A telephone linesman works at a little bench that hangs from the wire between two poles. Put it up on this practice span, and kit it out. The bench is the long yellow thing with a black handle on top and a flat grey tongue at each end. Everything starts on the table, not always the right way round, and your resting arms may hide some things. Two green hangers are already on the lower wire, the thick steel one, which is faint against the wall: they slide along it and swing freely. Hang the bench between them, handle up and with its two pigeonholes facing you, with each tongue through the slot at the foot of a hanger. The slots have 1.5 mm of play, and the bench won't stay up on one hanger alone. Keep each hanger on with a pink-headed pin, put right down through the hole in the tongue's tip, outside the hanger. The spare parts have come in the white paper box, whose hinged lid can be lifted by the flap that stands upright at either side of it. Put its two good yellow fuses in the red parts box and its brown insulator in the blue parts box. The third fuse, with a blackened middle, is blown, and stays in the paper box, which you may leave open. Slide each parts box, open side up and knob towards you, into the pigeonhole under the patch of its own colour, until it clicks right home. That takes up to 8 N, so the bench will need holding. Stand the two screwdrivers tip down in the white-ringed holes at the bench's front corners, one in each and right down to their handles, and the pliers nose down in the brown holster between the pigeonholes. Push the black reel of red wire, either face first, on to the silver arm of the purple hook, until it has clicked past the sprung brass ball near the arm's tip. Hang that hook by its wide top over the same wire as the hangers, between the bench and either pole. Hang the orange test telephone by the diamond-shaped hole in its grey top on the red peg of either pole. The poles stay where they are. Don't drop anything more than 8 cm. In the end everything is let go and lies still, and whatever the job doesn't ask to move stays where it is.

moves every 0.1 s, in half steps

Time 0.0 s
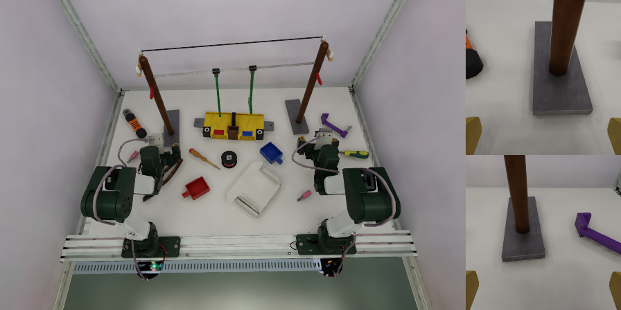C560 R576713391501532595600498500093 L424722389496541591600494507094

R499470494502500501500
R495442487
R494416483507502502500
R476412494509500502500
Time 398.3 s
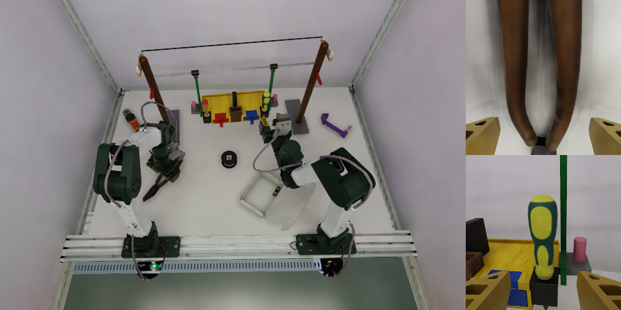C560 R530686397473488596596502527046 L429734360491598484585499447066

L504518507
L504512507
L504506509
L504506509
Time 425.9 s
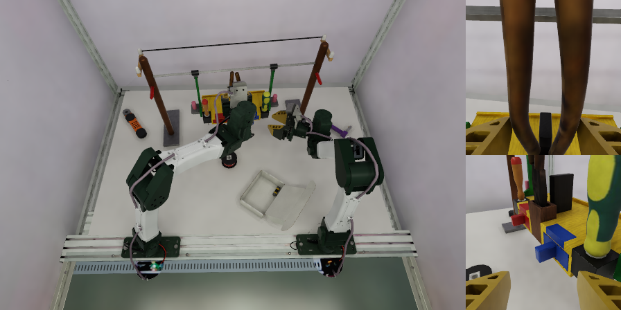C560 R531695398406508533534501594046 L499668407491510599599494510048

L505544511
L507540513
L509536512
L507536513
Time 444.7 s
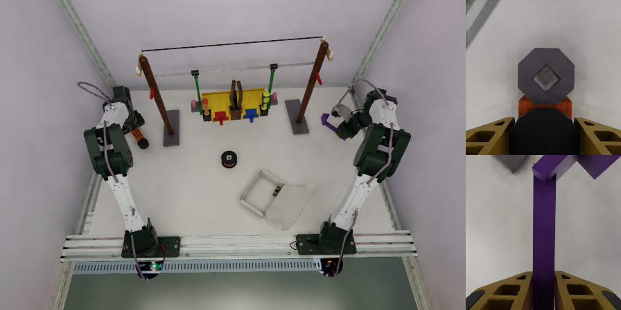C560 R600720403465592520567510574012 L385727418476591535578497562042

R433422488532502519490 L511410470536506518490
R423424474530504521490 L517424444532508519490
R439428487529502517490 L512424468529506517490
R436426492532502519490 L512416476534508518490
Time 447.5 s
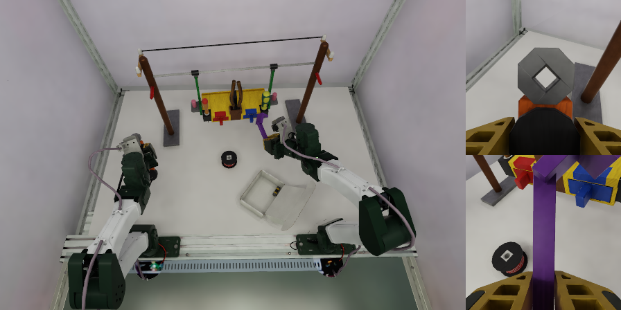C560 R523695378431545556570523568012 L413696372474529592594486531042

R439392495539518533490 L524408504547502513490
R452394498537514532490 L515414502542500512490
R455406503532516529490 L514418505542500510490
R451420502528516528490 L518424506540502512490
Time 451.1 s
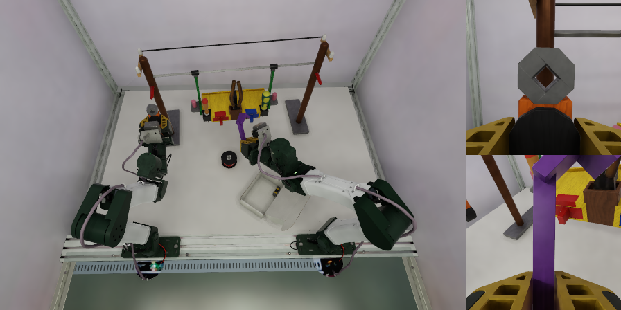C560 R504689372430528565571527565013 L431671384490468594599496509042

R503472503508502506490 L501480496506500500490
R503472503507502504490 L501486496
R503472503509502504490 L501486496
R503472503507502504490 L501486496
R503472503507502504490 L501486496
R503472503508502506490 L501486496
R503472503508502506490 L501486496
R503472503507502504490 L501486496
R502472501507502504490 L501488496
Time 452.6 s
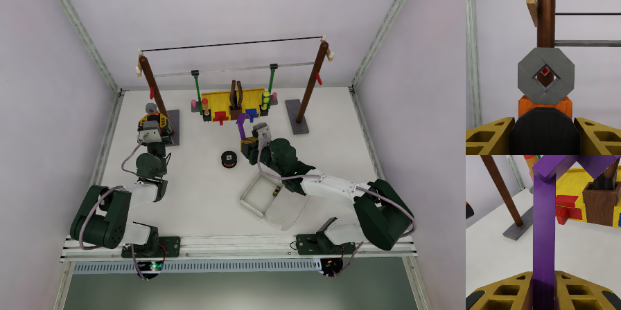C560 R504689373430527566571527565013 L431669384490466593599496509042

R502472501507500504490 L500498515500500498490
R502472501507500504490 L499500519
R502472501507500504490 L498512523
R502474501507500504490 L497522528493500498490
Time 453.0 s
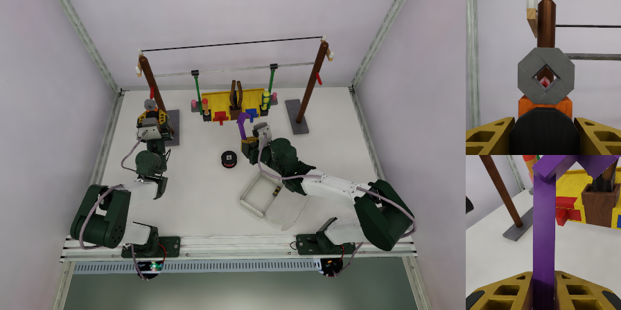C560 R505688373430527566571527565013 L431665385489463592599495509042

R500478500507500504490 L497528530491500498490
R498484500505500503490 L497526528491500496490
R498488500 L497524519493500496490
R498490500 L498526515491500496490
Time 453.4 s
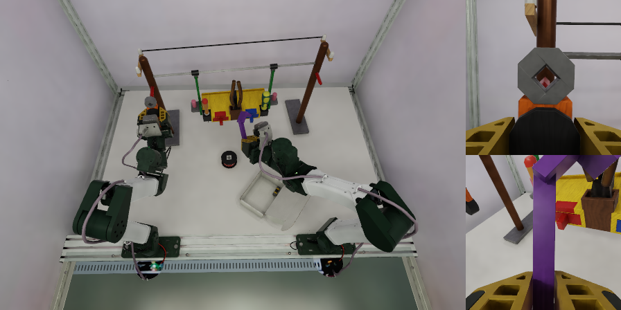C560 R505687373430525567571527565013 L431665388489463592599496510042

R498490500 L497530513491500496490
R498490500 L497530513491500496490
R498490500 L497530513491500496490
R498490500 L497530513491500496490
R498490500 L497528513491500496490
R498490500 L497524511493500498490
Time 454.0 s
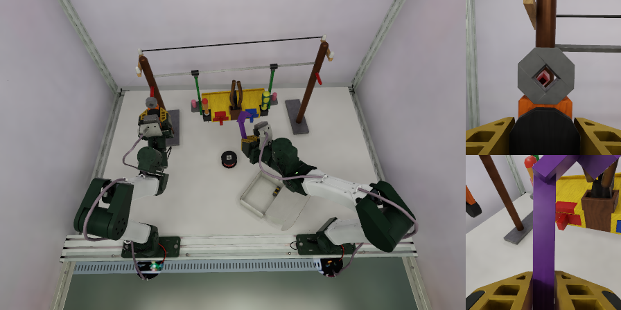C560 R505686373430525567571527565013 L431667389489465593599495510042

R498490500 L497514505
R498492500 L497510505
R498494500 L499508502
R498496500 L499508502
R499496502 L499508502
R500496502 L499508502
L499508502
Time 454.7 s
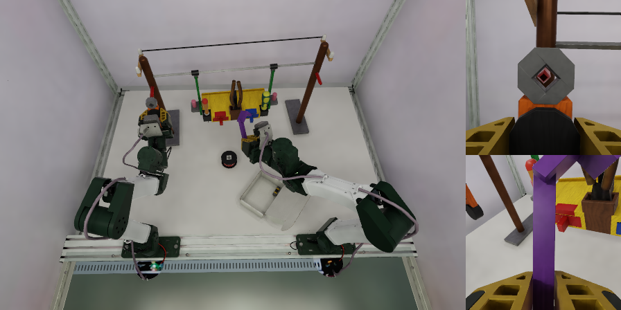C560 R505686373430524567571527565013 L431668389489466593599495510042

L499508502
L499508502
L499504502
L500504500
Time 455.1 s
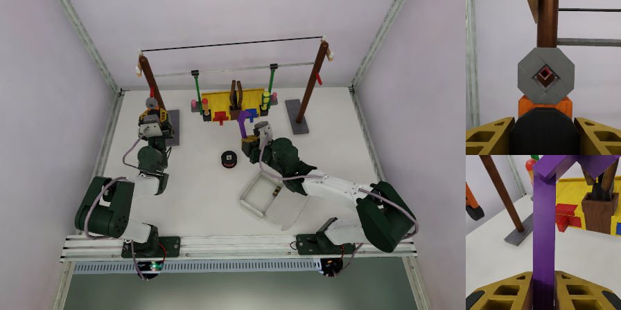C560 R505686373430524567571526565013 L431669389489466594599495510042

hold
hold
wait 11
L499508513496500501490
L500514523
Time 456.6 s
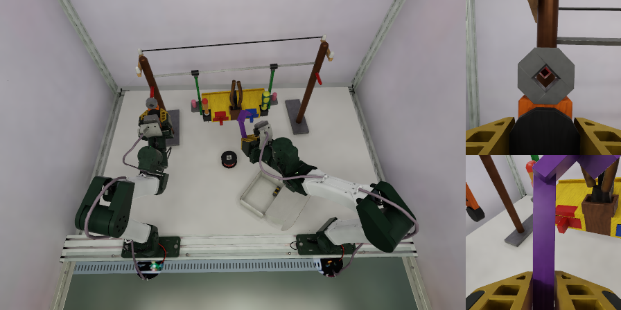C560 R505685373430524567571526565013 L431670390489467594599495510042

L498512532
L496500534
L494486534
L492486541
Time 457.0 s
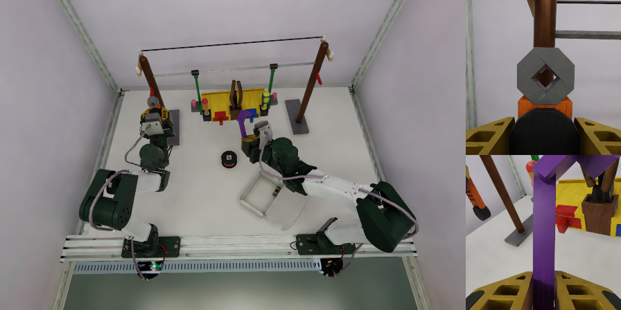C560 R505685373430524567571526565013 L431670393489466593599494510042

L491494544
L492500541
L491504539
L498510532494502501490
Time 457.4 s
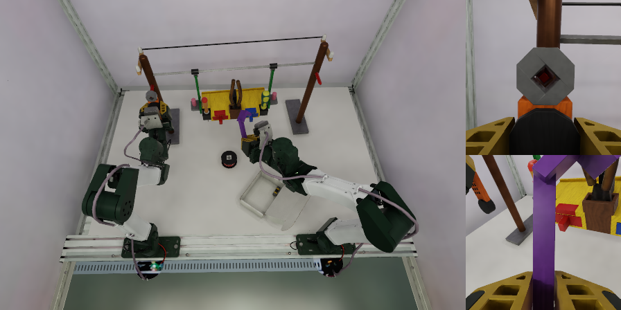C560 R505685373430524567571526565013 L430669398488466593599494511042

L499506529
L500504525
L500504516
L501504510
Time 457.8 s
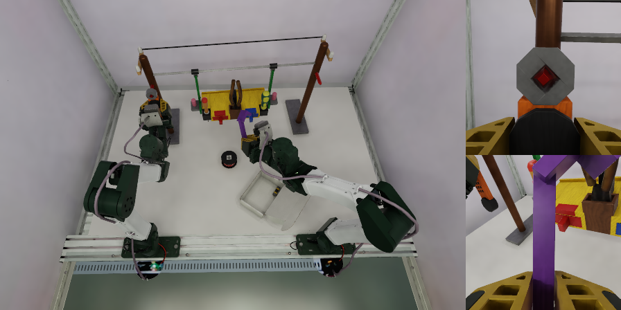C560 R505685373430524567571526565013 L429669400488466593599494511042

L500504508
L500504508
L500504508
L500504508
L500504508
L502504508
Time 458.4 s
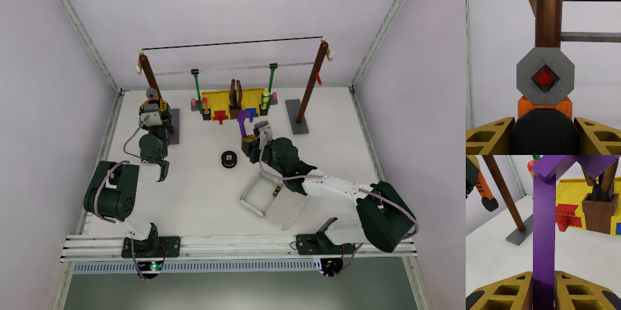C560 R505685373430524567571526565013 L429669400488466593599494510042

L501504506
L501504504
L502504501
L502504501
L500504502
L500504502
L502504501
L502504501
L500504502
L500504502
L502504501
L502504501
L502504501
L500504502
L500504502
L502504501
L502504501
L502504501
L500504502
L500504502500500500523
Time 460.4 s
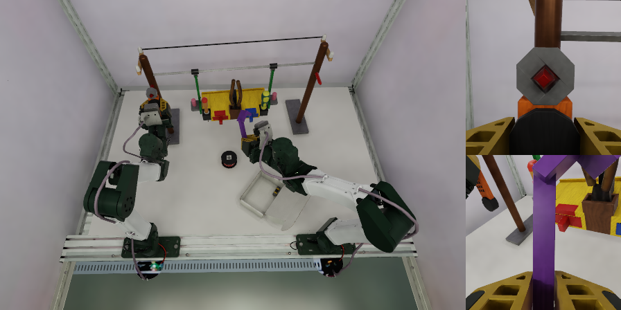C560 R505685373430524567571526565013 L429669401489466594599495510042

L502504501500500500523
L502504501500500500521
hold
hold
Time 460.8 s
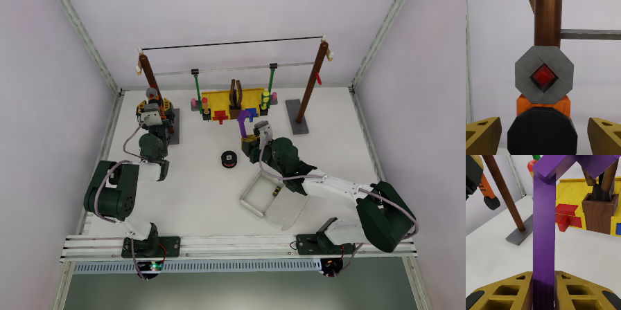C560 R505685373430524567571526565013 L429669401489467594599495510063

hold
hold
L503492470
L506486441504496501500
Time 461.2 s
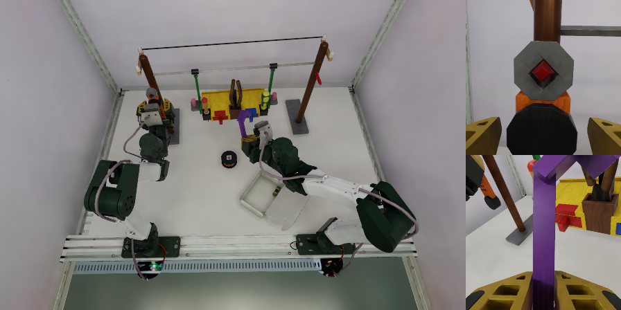C560 R505685373430524567571526565013 L430670400489468594599495510063

L505482424504494501500
L507490414500496502500
L501502415495494503500
L520516427484506500500
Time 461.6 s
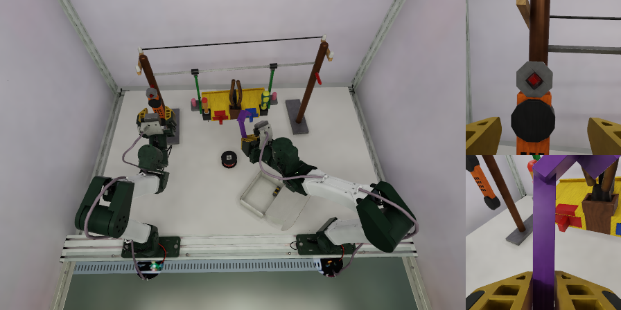C560 R505685373430524567571526565013 L433667389492466594600494506063

L543522442474518496500
L558506458469526491496
L562502470465528490500
L566516477456532491494
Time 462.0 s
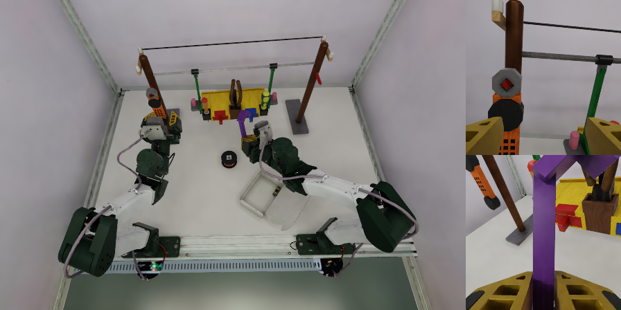C560 R505685373430524567571526565013 L441662381503473596599489494060

L571522480455534493500
L573534477451536494495
L574540475451538494500
L575536470451538494495
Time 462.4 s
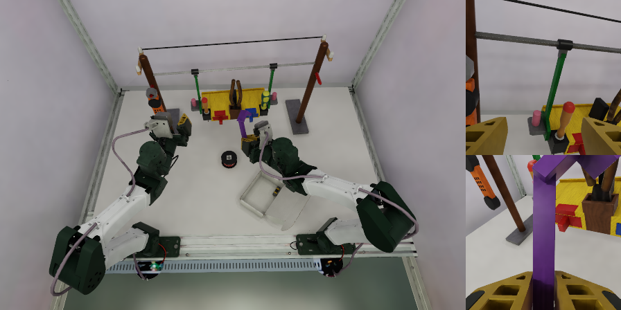C560 R505685373430524567571526565013 L452662379520491598596482479053

L574530467455538493500
L576536468453538493495
L575544470451536496500
L578542468451538496495
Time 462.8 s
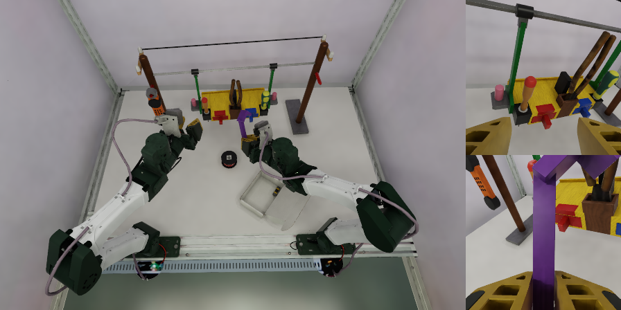C560 R505685373430524567571526565013 L464664377538510592590473466047

L580538465451540494500
L579532461453540493495
L578524457454538491500
L577520455456538491495
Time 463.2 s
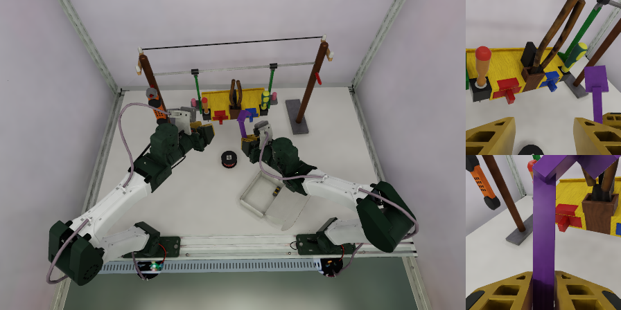C560 R505685373430524567571526565013 L476666374555526579581461456041

L577518454456540491500
L573516455458540490495
L574512452458540490500
L572512465469532491500
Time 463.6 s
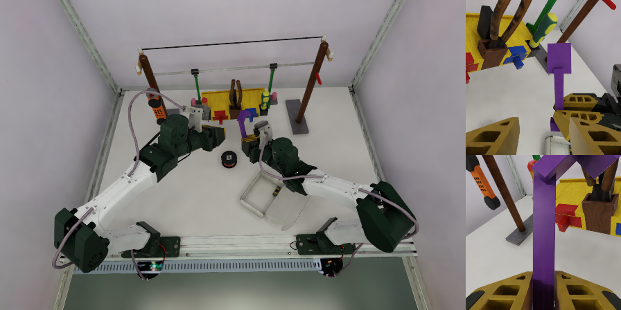C560 R505685373430524567571526565013 L487668370570537561570448451036

L566510477477526491500
L555510488486518493500
L535504493492512494500
L525500500497506495500
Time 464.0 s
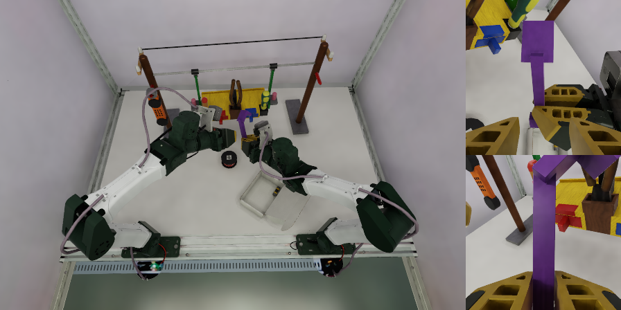C560 R505685373430524567571526565013 L495672369575541552565442451036

L518496506
L518496508
L519494510505500497500
L517492508505500497500
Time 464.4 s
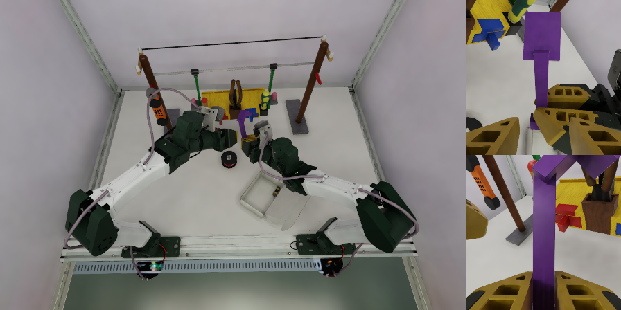C560 R505685373430524567571526565013 L496674370575543550565441452036

L517492510507500496500
L514490515507498496500
L512488514507498496500
L509484510507498496500
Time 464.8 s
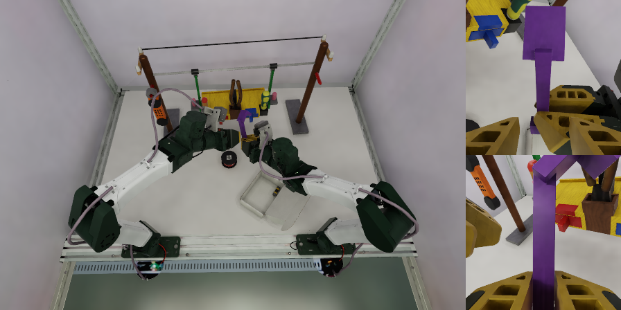C560 R505685373430524567571526565013 L498676372575544549565441453036

L506480507509498496500
L504478507509498496500
L504480507509498496500
L503482505507498496500
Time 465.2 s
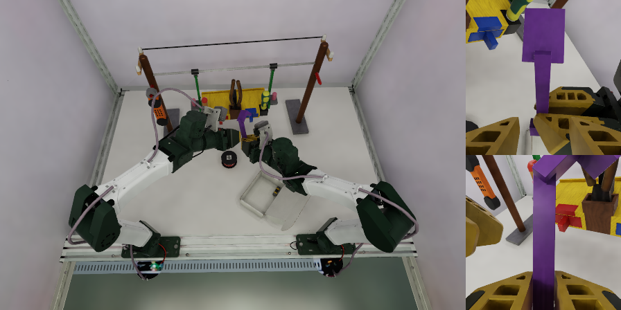C560 R505685373430524567571526565013 L498676372575543550565441452036

L503482505507498496500
L503482505508498498500
L503482505508498498500
L503482505508498498500
L503484505506498499500
L503486505506498499500
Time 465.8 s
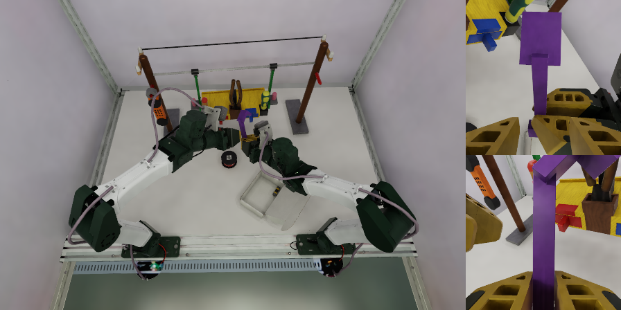C560 R505685373430524567571526565013 L498675372576542550565441452036

L501488504506496499500
L501492504506496499500
L501492504506496499500
L499492504
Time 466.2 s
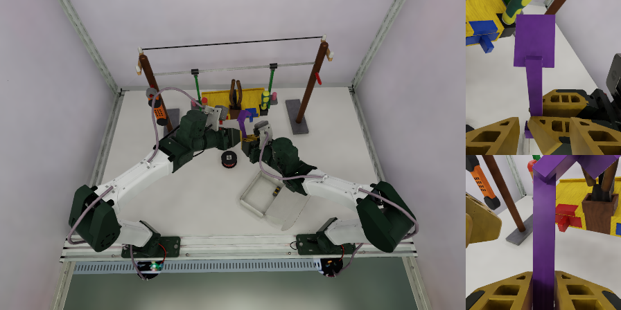C560 R505685373430524567571526565013 L499674372576542550564441451036

L497494505
L497494505
L497494505
L497494505
L497494505
L497494505
L497496505
hold
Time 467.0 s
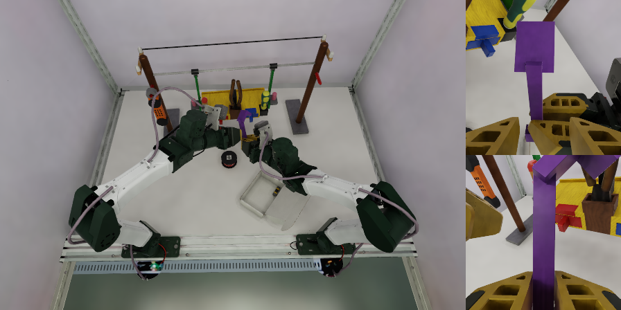C560 R505685373430524567571526565013 L499674372576540551564441451036

hold
hold
hold
L499502496
L500510508491512506500
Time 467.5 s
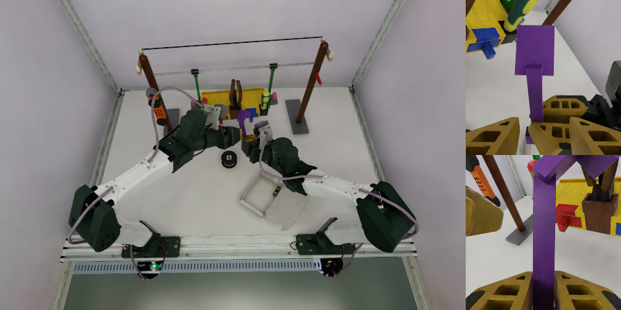C560 R505685373430524567571526565013 L499673373576540552565442451036

L501518518483524513500
L508522525479528514500
L509530520477526514500
L518532497482522511495
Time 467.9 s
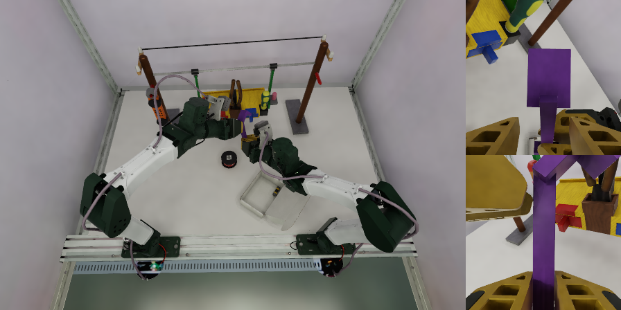C560 R505685373430524567571526565013 L501674379577546545564441451035

L522524488487518507495
L521514486493514504500
L520508491496510501500
L521510493496510501500
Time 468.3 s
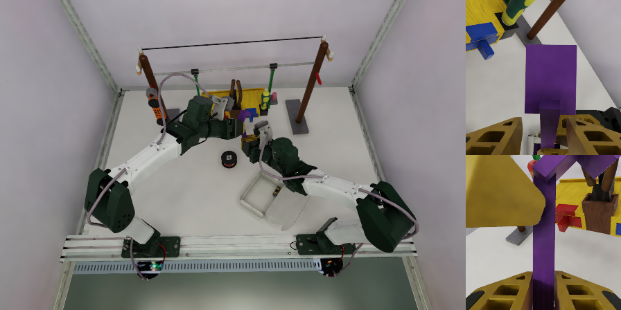C560 R505685373430524567571526565013 L503676379577548542564441451032

L522514496496508501500
L519516501496508501500
L517510502498506500500
L515502500
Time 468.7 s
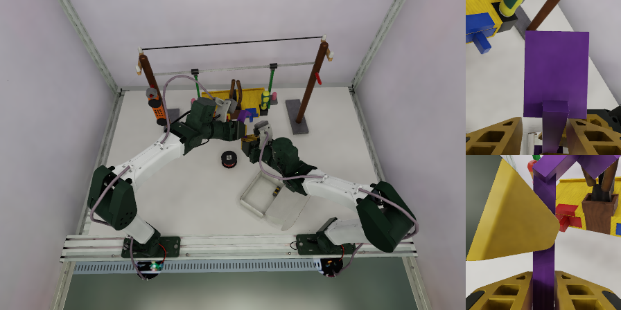C560 R505685373430524567571526565013 L504679379577550540564441451032

L511494501
L509494502
L507496502
L507496502
L507496502
L507496502
L507496502
L507496502
L507496502
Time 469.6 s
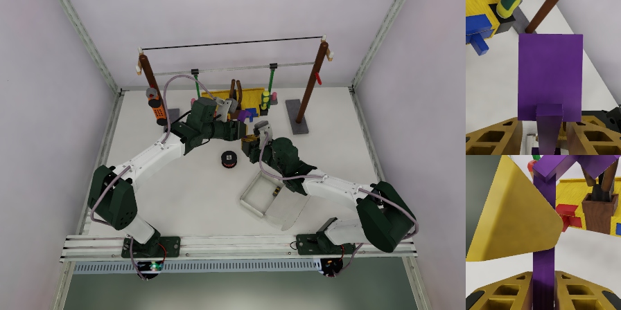C560 R505685373430524567571526565013 L505679379577550540564441451032

L506498500
L504502499
L503502497
L503502495
